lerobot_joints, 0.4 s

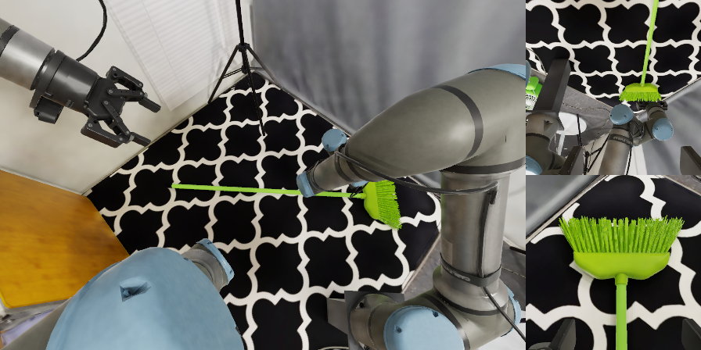R joints -66 -135 -119 -29 63 117, 519 -327 256, 0 -52 -85, -100 0 0, 88. L joints -47 -76 -98 -127 62 -39, 360 262 782, 0 -63 -78, 100 0 0, 79. Camera 78 15 1176, 42 4 -91, 6 -100 -2
{"right_j1.pos": -65.8, "right_j2.pos": -134.7, "right_j3.pos": -118.9, "right_j4.pos": -29.1, "right_j5.pos": 62.7, "right_j6.pos": 117.1, "right_grip.pos": 100, "left_j1.pos": -47.3, "left_j2.pos": -75.7, "left_j3.pos": -98.0, "left_j4.pos": -127.0, "left_j5.pos": 62.2, "left_j6.pos": -39.4, "left_grip.pos": 90}

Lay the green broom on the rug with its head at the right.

{"done": true}
